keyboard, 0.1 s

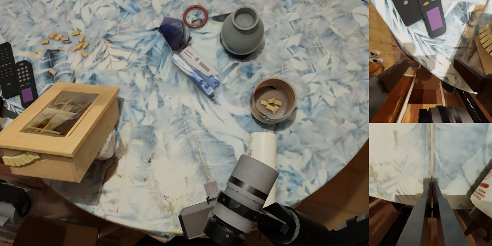R 11 712 -52, -1 100 6, 95 0 30, 1. L -504 648 152, 1 100 -2, 100 -1 -6, 74. Camera 743, -9 98 19, 100 9 0

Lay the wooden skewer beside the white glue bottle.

R> d5 f4 s2 x1
